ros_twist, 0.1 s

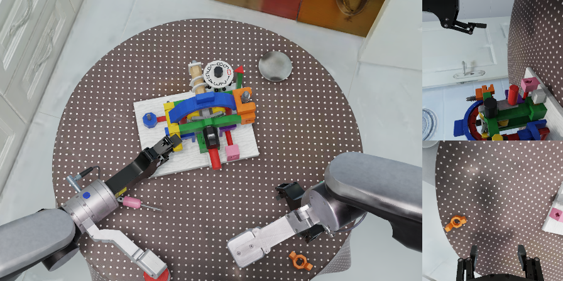R 327 -129 119, 10 15 -98, 82 54 17, 60. L 433 79 122, 70 -71 -13, -3 15 -99, 16. Camera 123 -6 1075, 32 2 -95, 6 -100 0

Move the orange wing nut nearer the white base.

right_twist: {linear: {x: -0.193, y: -0.063, z: -0.090}, angular: {x: -0.77, y: -0.16, z: 1.13}}
right_gripper: {position: 0.061}
left_twist: {linear: {x: 0.000, y: 0.000, z: 0.000}, angular: {x: 0.00, y: 0.00, z: 0.00}}
left_gripper: {position: 0.000}
